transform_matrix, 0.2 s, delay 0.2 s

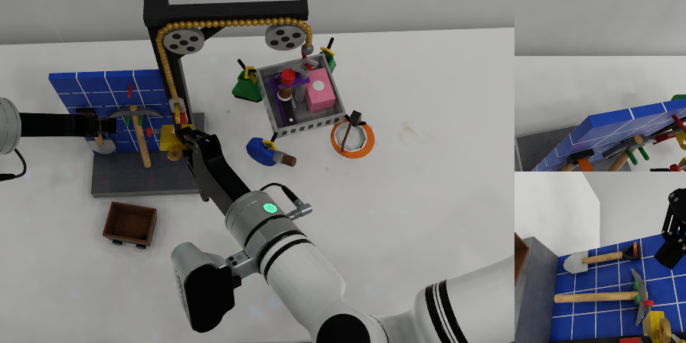R 413 119 171, 81 48 -35, 40 -2 92, 12. L 431 211 189, 35 -56 -75, -32 -82 47, 0. Camera 102 53 794, 39 -2 -92, -6 -100 0
right matrix: -0.429 0.402 0.809 0.413 0.879 -0.019 0.476 0.119 0.208 0.915 -0.345 0.171; gripper: 0.012
left matrix: 0.881 -0.317 0.353 0.431 -0.071 -0.824 -0.562 0.211 0.469 0.470 -0.748 0.189; gripper: 0.000

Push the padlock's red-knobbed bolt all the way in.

right matrix: -0.444 0.402 0.800 0.425 0.874 -0.004 0.487 0.121 0.199 0.915 -0.350 0.170; gripper: 0.000
left matrix: 0.880 -0.317 0.353 0.431 -0.072 -0.824 -0.562 0.211 0.469 0.470 -0.748 0.188
